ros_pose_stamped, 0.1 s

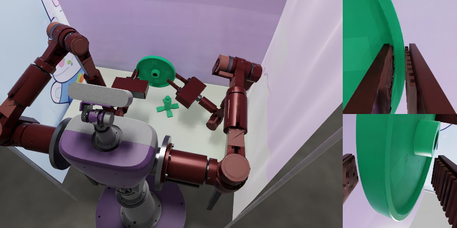R 523 -90 221, 38 88 27, -92 36 14, 53. L 511 94 236, 99 5 -14, -5 100 0, 7. Camera -289 -248 1152, 54 11 -84, 20 -98 0
right_pose: {position: {x: 0.5233, y: -0.0901, z: 0.2213}, orientation: {x: -0.294, y: 0.528, z: 0.483, w: 0.634}}
right_gripper: {position: 0.0533}
left_pose: {position: {x: 0.5109, y: 0.0943, z: 0.2363}, orientation: {x: -0.018, y: 0.755, z: 0.018, w: 0.656}}
left_gripper: {position: 0.0068}

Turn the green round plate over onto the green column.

right_pose: {position: {x: 0.5240, y: -0.0892, z: 0.2193}, orientation: {x: -0.314, y: 0.503, z: 0.512, w: 0.621}}
right_gripper: {position: 0.0546}
left_pose: {position: {x: 0.5108, y: 0.0942, z: 0.2363}, orientation: {x: -0.017, y: 0.755, z: 0.019, w: 0.656}}
left_gripper: {position: 0.0000}
